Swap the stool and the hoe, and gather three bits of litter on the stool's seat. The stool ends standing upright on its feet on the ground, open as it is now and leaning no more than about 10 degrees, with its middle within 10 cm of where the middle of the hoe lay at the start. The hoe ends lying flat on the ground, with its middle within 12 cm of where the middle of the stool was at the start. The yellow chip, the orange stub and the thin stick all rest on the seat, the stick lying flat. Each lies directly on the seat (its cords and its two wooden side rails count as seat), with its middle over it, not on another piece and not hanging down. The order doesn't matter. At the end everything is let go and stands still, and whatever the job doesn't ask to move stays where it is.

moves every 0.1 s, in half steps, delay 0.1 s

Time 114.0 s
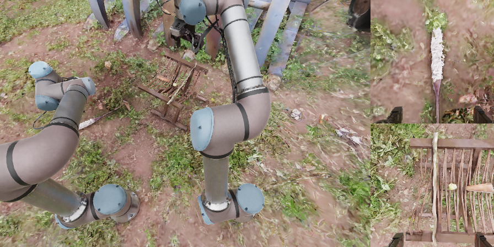C560 R499656436504600506414500551088 L353719406502599514449489585088

hold
hold
hold
hold
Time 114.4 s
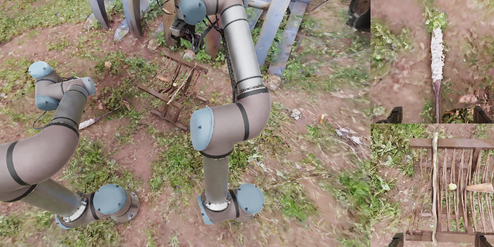C560 R500656436504600506414500551088 L353719406502599514449489585088

hold
hold
hold
hold
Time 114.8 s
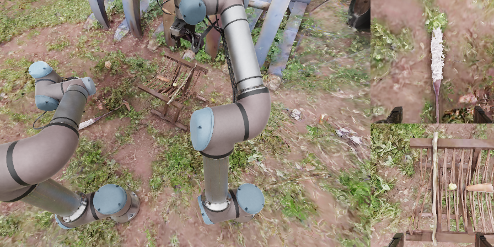C560 R500656436504600506414500551088 L353719406502599514449489585088

done
